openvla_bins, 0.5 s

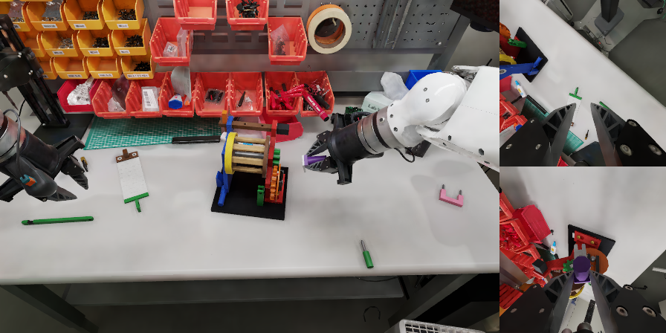R 132 -15 666, -53 26 81, 0 95 -31, 24. L -333 44 572, 17 49 86, -74 63 -22, 22. Camera 672, 0 -67 -74

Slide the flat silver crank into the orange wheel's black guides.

108 129 112 107 116 149 0 128 128 128 128 128 128 70
